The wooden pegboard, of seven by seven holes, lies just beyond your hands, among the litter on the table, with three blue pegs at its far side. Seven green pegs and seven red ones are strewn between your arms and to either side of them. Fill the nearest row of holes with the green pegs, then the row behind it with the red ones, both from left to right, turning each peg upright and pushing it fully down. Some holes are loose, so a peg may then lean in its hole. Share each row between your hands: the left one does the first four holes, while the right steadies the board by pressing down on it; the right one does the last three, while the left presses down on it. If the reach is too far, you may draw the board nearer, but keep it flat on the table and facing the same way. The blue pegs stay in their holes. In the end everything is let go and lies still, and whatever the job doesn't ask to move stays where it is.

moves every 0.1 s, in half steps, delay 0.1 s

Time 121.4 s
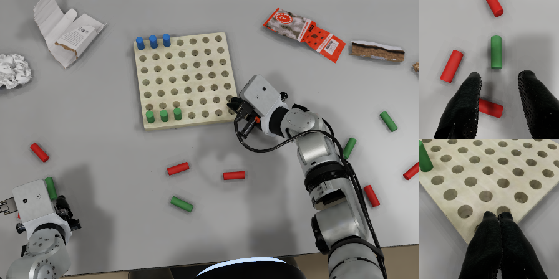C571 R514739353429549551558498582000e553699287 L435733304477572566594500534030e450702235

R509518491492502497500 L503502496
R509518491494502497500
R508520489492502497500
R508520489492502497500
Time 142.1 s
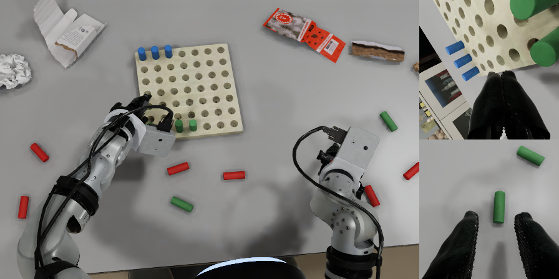C571 R566732327534564569589502455030e554713257 L475733352524565572461575446000e451688277

R501510494499506496500 L495492507474434415500
R497510491 L497490508466418402500
R497512491 L497484510464414400500
R495512491 L497486508464414400500
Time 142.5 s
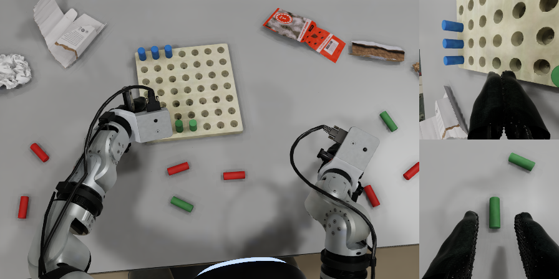C571 R567731327539561569587501451030e553713257 L474733353528564572521569431000e453692276

R495512493 L495488505462414399500
R495510493 L495490503462414399500
R497508495 L496492501463416397500
R499504496 L496494499475444434500
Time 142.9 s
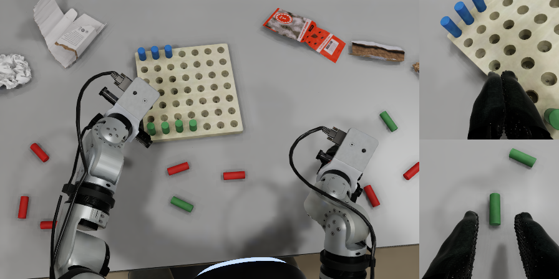C571 R566732327538562568587500451030e553713256 L474733353528563573583522449000e458696276

R500502498 L496496499489474468500
L498496502497494493500
L504494503
L504494503
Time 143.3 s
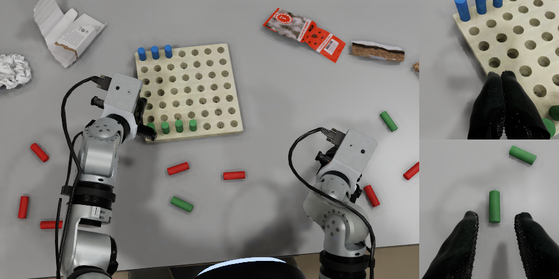C571 R566733326538563568587499451030e553713256 L473733353528563573593499465000e460697276

L506492503
L506492503
L506492503
L502496502
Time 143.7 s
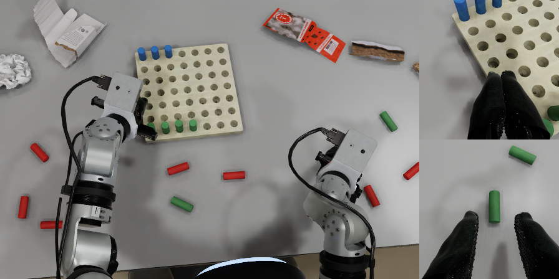C571 R566733326538563568587499451030e553713256 L473732353529563573593499464000e460696277

hold
hold
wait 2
R503512507 L501510506
R508526513 L504520513
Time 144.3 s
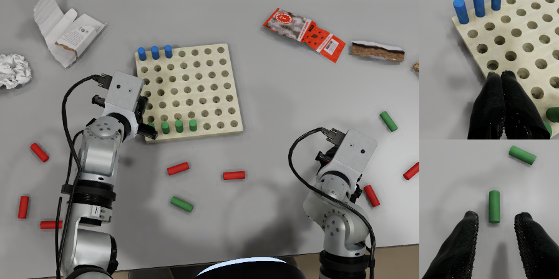C571 R566733326539563567587499451030e553713256 L473732353529562573593499464000e461696277

R512536518 L506528515
R513538518 L504530513
R510532514 L503530509
R508528511 L501526506
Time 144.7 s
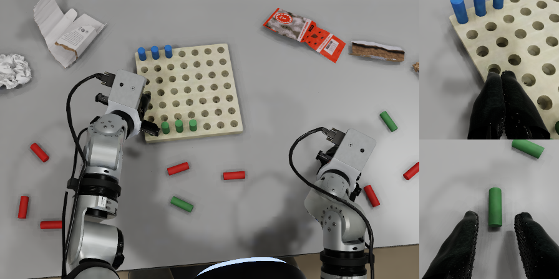C571 R567739328538564567587499451030e554713256 L474736356528562573594499465000e463695279

R505518509 L500524500
R505514505 L500520498
R504506503502500498470 L501516494
R504504503502500498470 L501518492
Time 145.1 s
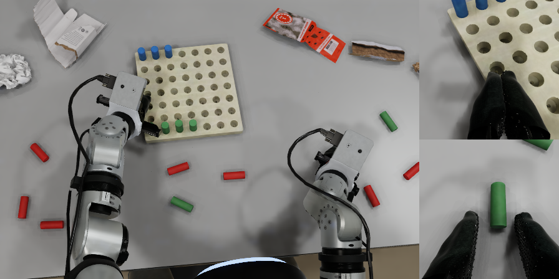C571 R568743330538563567587499451024e554713256 L474738357528561574594499465000e464694281

R504504501500500498483 L499518490
R504502499500500498489 L500520488
R502502498498500500489 L500520488
R502500498498500500489 L500520488
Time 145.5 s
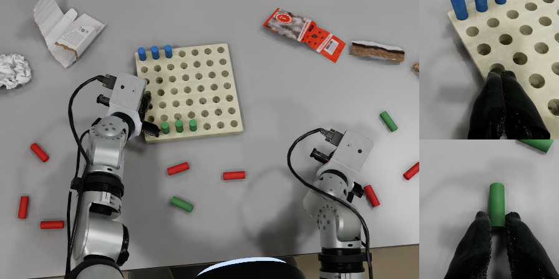C571 R568743330539562568587499451012e554713256 L474739357529560575593500464000e465694281

R502486498 L500520488494500501500
R500474498 L500520488494500501500
R500474500 L500520486494500501500
R499470504 L500520488494500501500
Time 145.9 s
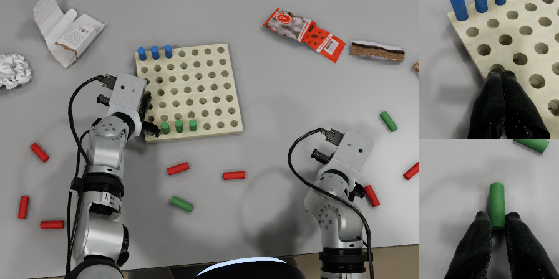C571 R568741329539563567587497451012e554713257 L474739357529559575593500464000e465695281

R499472504 L500518488494500501500
R499470506 L500518488492500501500
R499474504 L500518488492500501500
R497476504 L500518488492500501500
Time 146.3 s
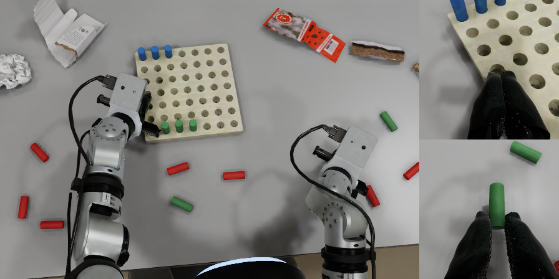C571 R568737329539563567587497451012e554713258 L474739357529559575593501464000e465695281

R497476504 L500518488494500501500
R497476506 L500518488494500501500
R497480504 L500518488494500501500
R495488503 L500518488492500501500
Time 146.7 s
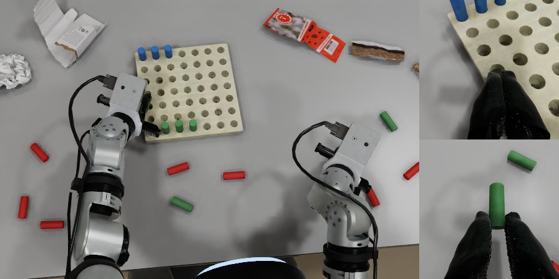C571 R569734329540563567587497451012e554713259 L474739357529559575593501464000e465695281

R495492503 L500518488494500501500
R495494505 L500518488492500501500
R495494505 L500516488494500501500
R495494505 L500518488494500501500
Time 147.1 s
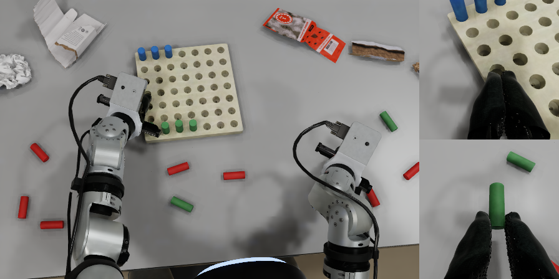C571 R569733329540563567587497451012e554712259 L474739357529559575593501464000e465695281

R498496502 L500516488494498501500
L500518488494500499500
L500516488492500499500
L500516488492500499500
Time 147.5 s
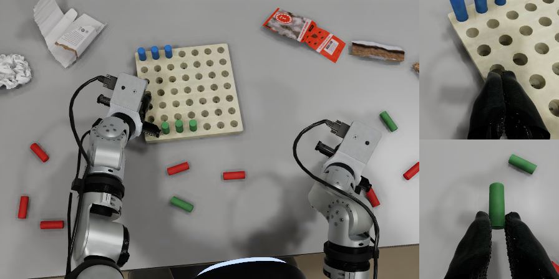C571 R568733330539563568587499451012e554712259 L474739357528559575593501464000e465695280

L500516488492500501500
L499516490494500501500
R500500500483470467490 L499516490494500499500
R500500500465442436490 L498516490494498499500
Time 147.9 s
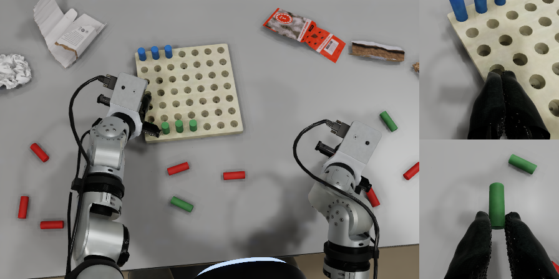C571 R568733330539563568588497453012e556712260 L474739357529559575593501464000e465695281

R498502500450420412490 L499514490494500499500
R497506495445420409490 L499516490494500499500
R501510492443420405490 L500516488492498501500
R503512490443422405490 L499514490494500501500
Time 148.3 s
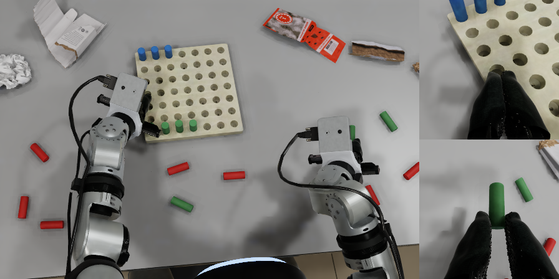C571 R567731331537562570585448501012e567706266 L474739357529559575593501464000e465695281

R497512493461432436490 L500516488492498501500
R486512496475446466490 L500516488494500499500
R476508500485454490490 L498516490494500499500
R464502509488454496490e537436526 L499516490494500499500
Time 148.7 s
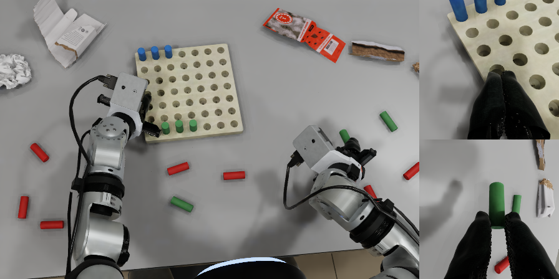C571 R566732330531564570552427544012e577696274 L474739357528560575593501464000e465695281

R466498511493454495490e531434525 L500518488494500499500
R466502511493454493490 L500516488494498501500
R464504509493456491490 L500516488494498501500
R469496516500456488490 L500516488492500501500
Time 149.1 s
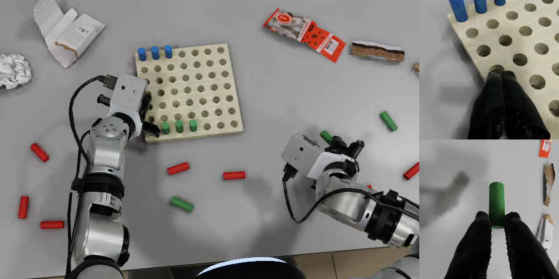C571 R559733331512569572535429562012e582686278 L474739357528559575593501464000e465695281

R469494516502456486490 L499516490494500499500
R471492518504454484490 L498518490494500499500
R469490520505454482490 L499516490
R469490520505456481490 L499516490494500501500
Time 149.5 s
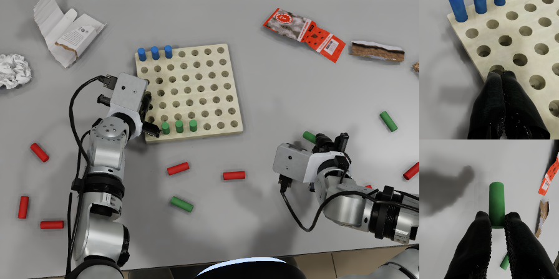C571 R552733333497570571511429570012e582679281 L474739357529559575593501464000e465695280

R469490520507456479490 L499514490494500501500
R470488522509458479490 L500516488492498501500
R470488522509458477490 L498516490492498499500
R470486524512460475490 L498516488492498499500
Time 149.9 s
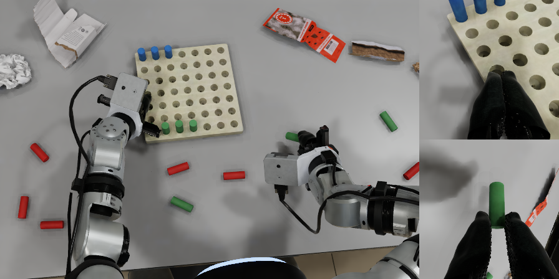C571 R545733334484571569485429569012e581676284 L474739357528559575593501464000e465695280

R466486523512460473490 L498516488494500499500
R464486523512460471490 L499514490
R464484523513460470490 L499516490494500501500
R464484523513462470490 L498516490494500501500
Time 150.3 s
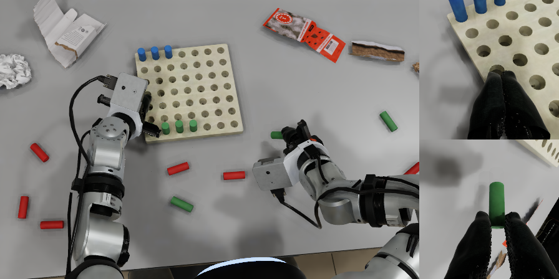C571 R538732335478572566458432560012e578673289 L474739357529559575593501464000e465695280

R462482525513462470490 L498516490494500501500
R460480524513464470490 L498516490494500499500
R458478526511466467490 L498516490494498499500
R458478524511466465490 L499514490494498499500
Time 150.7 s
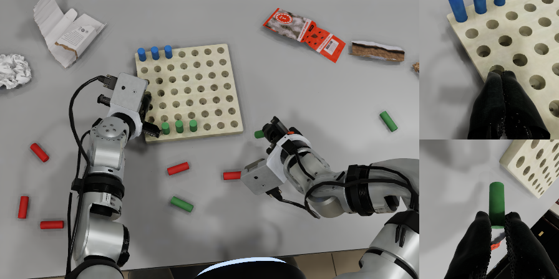C571 R530731336474574562434440544012e572669294 L474739357529559575593501464000e465695280

R458478526511466465490 L499514490494498501500
R458476526511468465490 L500516488492498501500
R453474527510470463490 L498516488492500501500
R451472527510472463490 L498516488494500499500
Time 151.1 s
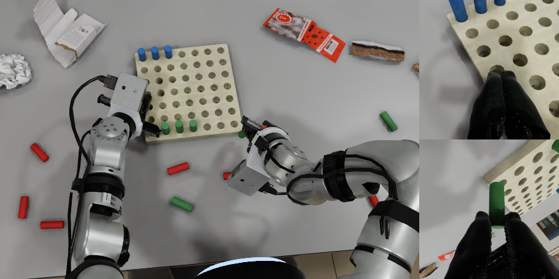C571 R521729337477578558415455526012e564665299 L474739357528560575593501464000e465695281

R451472529508472463490e445476516 L498516490494500499500
R451470529506474462490e444476512 L498516490494500499500
R453468529504474462490 L498516490494500499500
R453464529503474464490 L499516490494500499500
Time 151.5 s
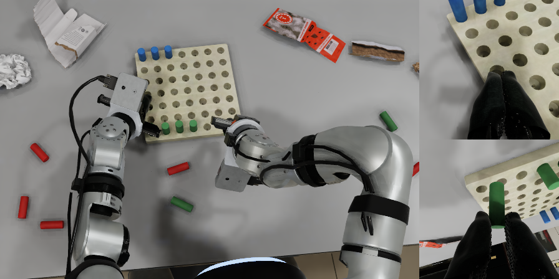C571 R513727338486583554403477509012e553661302 L474739357529559575593501464000e465695281

R464470527501480468490 L499516490494498501500
R468476524500486472490 L499514490494498501500
R482480524502494484490 L499516490494498501500
R484480524503498490490 L500516488492500499500
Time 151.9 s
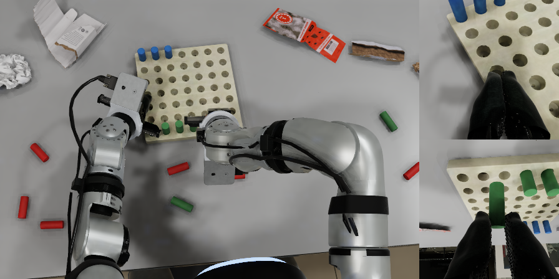C571 R506725339495586551400498494012e544658302 L474739357529559575593501464000e465695281

R486482526503500492490 L498516488494500499500
R484480524505500495490 L498516488494500499500
R491484523506502499490 L498516490494500499500
R495490521508504503490 L498516488492500499500
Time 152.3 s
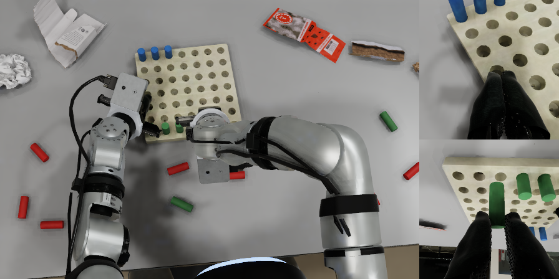C571 R504726339499587549400504491012e540658302 L474739357529559575593501464000e465695281

R495492521507504505490 L498516488492500501500
R495492521507504505490 L498516490494498501500
R494492523507504505490 L498516490494498501500
R495492521508504503490 L498516490494498499500
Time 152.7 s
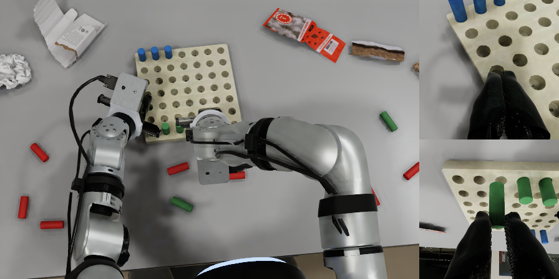C571 R504727339499587549400504491012e539659302 L474739357529559575593501464000e465695281

R497490522508504503490 L500516488494500499500
R497486522510502503490 L500516488494500499500
R496484524509502505490 L498516490494498501500
R494482523510502503490 L498516490494498501500
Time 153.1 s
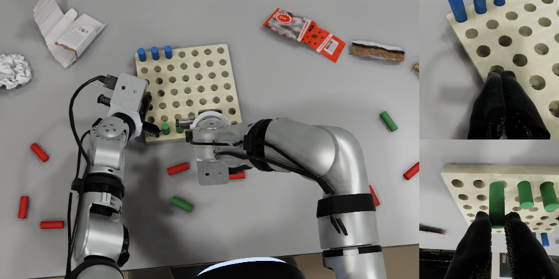C571 R504729339499587549400504492012e539660302 L474739357529559575593501464000e465695281

R495484521508504503490 L498516490494498501500
R497482522508504503490 L500516488494500499500
R495484518506502503490 L500516488494500499500
R497488510 L498516490494500501500
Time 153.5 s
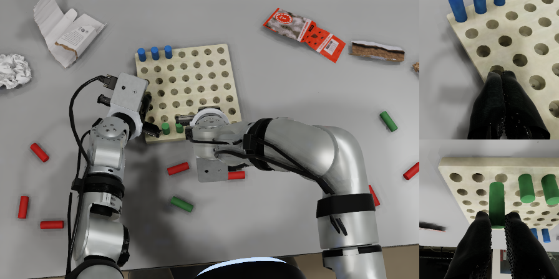C571 R504728341499586550400503492012e539660302 L474739357529559575593501464000e465695280

R499492508 L498516490494498501500
R499494504 L498516490494498501500
R499496504 L498516490494498499500
L500516488492500499500
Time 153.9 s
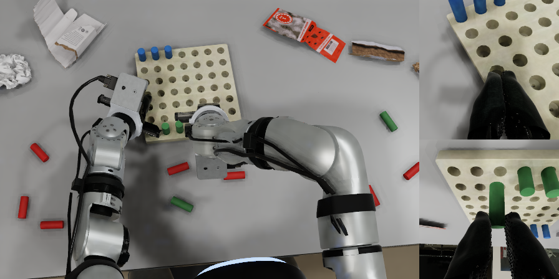C571 R504727342499586551400503493012e539660302 L474739357529559575593501464000e465695280

L500516488494500499500
L498516490494500501500
L498516490494500501500
R498506498 L498516490492498501500
R496512497 L498516490494498499500
R496516497 L498516490494498499500
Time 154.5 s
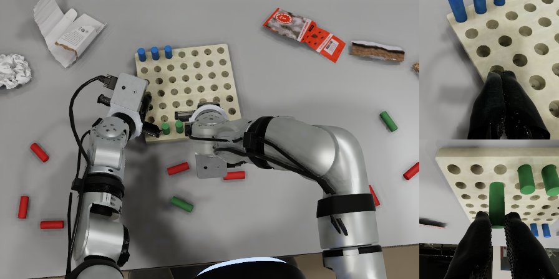C571 R504727342499586552400503493012e539660302 L474739357529560575593501464000e465695281

R498520498 L498516490494500499500
R502522498 L498516490494498501500
R502518498 L499516490494498501500
R502518498 L499516490494498501500
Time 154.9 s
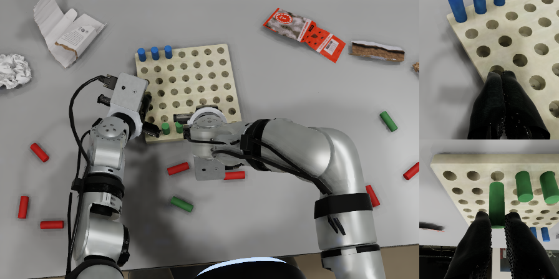C571 R503729342499586551400503493012e538662302 L474739357529559575593501464000e465695281

R502518498 L498516488494500499500
R502520498 L500516488494500499500
R502518500 L498516488494500499500
R500514500 L498516488492498501500
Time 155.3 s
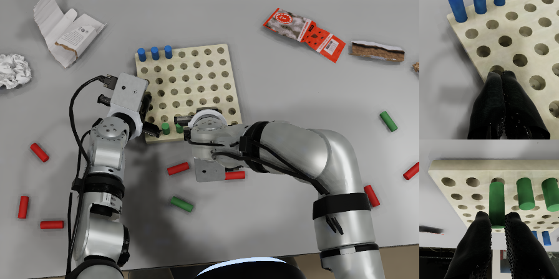C571 R503731342499586552400503493012e537663302 L474739357529559575593501464000e465695280

R502514498 L498516488492500501500
R502512498 L498516490494500499500
R502512500 L498516490
R500512500 L498516490
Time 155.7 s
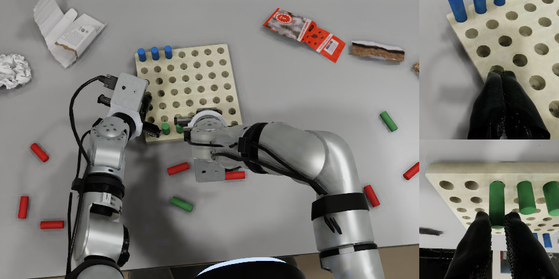C571 R503732342498586552400502493012e537665302 L474739357529559575593501464000e465695280

R502514498 L499514490494498501500
R503516496506500501490 L498516490494498501500
R501516496514500502490 L498516490492498501500
R499518492522500503490 L498516490494500501500
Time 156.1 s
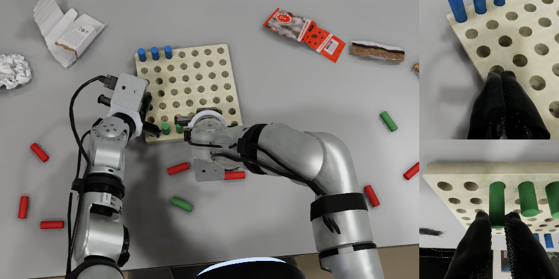C571 R503733343498584554400502494012e537666301 L474739357529559575593501464000e465695280

R499518492526498504490 L498516490494498501500
R499512492520498503490 L498516490
R499506496510498501490 L498516490494498499500
R501504496 L500516488494500499500
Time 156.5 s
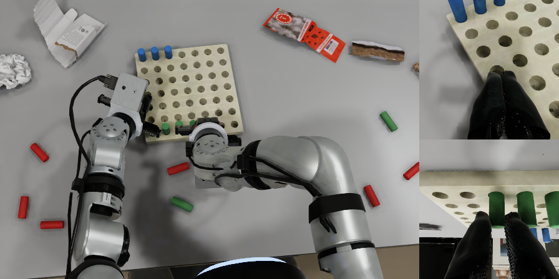C571 R503735342496577564400500493012e537669301 L474739357529559575593501464000e465695281

R501506496 L498516488494500499500
R501506496 L498516490494500501500
R501506496 L498516490494498501500
R501506496 L498516490494498501500
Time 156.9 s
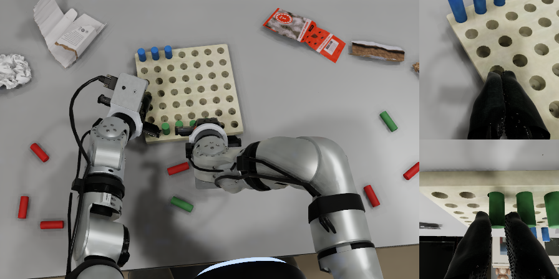C571 R503735342496577564400500493012e537669301 L474739357529559575593501464000e465695280

R501504496 L498516490494498499500
R501504496 L498516488494500499500
R501504496 L498516490494500499500
R501504496 L498516490494500501500
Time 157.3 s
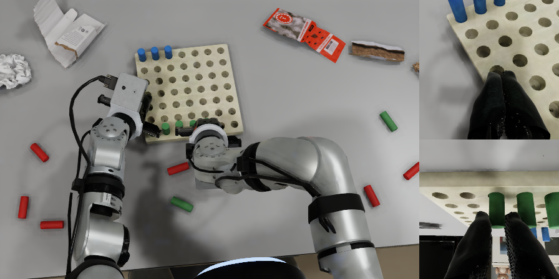C571 R503735342496576565400500493012e537669301 L474739357529559575593501464000e465695280

R500504498 L498516490492498501500
R500504498 L498516490494498501500
L498516490494498501500
L498516490494500499500
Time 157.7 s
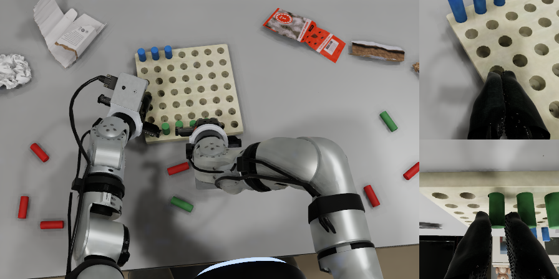C571 R503735342496576565400500493012e537670301 L474739357529559575593501464000e465695281

L498516488494500499500
R500500498498500500514 L498516488494498501500
R500500500498500500506 L498516490494498501500
R500490500 L498516490492498501500
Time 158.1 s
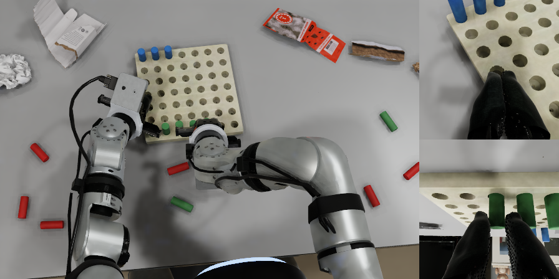C571 R503736341496577564400501493017e537669301 L474739357529559575593501464000e465695280

R499478504 L498516490492500499500
R499464504 L498516490494500499500
R499454506 L498514490
R498456500501506510500 L499514490
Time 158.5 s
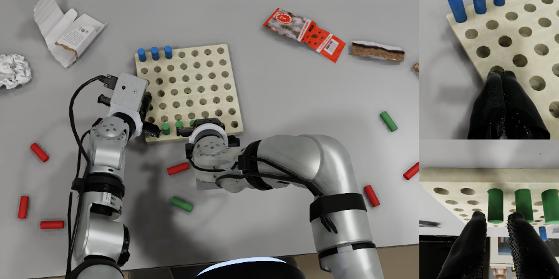C571 R503733341495577564400501491018e538667302 L474739357529559575593500464000e465695281

R497460493497508518500 L498516490494498501500
R492466483493512531500 L498516490494498501500
R487470476490514541500 L498516490494498501500
R484476471487516547513 L498516488494500501500
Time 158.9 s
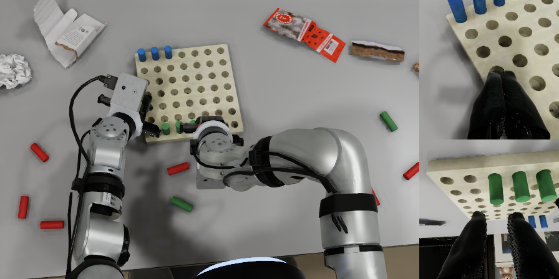C571 R503728339490578561400491496018e542664302 L474739357529559575593501464000e465695281

R484482471485518546513 L498516488494500501500
R482484473485520546508 L498516490494498501500
R482486473485520546500 L498516490494498499500
R481486475483520544500 L498516490494498499500
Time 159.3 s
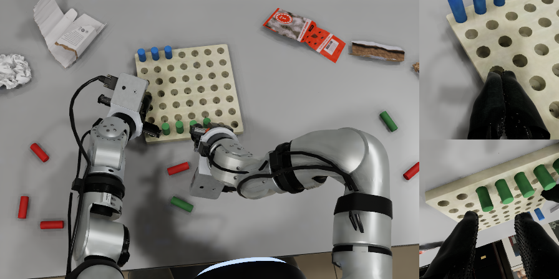C571 R502728334477580555406467509030e549666302 L474739357529559575593501464000e465695280

R483484477483522544500 L498516490494500499500
R481484477482522542500 L498516490494498501500
R481484477480522541500 L498516490494498501500
R481486477480522541500 L498516490494498501500
